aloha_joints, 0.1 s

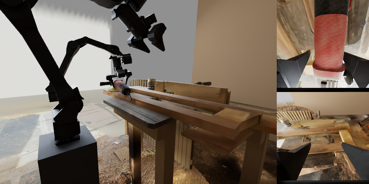R joints 0 69 74 -44 0 0, 349 -283 286, 78 0 -62, -1 -100 -1, 86. L joints -23 118 100 -65 -8 75, 397 135 85, 16 8 -98, -98 15 -15, 86. Camera -35 -710 216, 57 80 -19, 82 -58 0
[-0.410, 2.052, 1.739, -1.139, -0.136, 1.314, 1.00, -0.006, 1.197, 1.295, -0.769, 0.000, 0.007, 1.00]

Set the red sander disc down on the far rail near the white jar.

[-0.437, 1.991, 1.630, -1.016, -0.193, 1.307, 1.00, -0.006, 1.197, 1.295, -0.769, 0.000, 0.007, 1.00]
